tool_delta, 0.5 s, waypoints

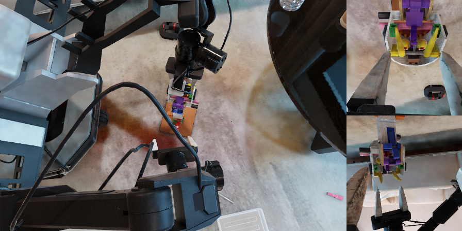R -3 728 171, -16 64 75, -99 -9 -13, 101. L 31 678 356, -2 100 -9, -97 1 25, 61. Camera 987, 0 94 33, 100 0 0

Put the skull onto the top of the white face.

R632565458507521526501 L500500500500500500499
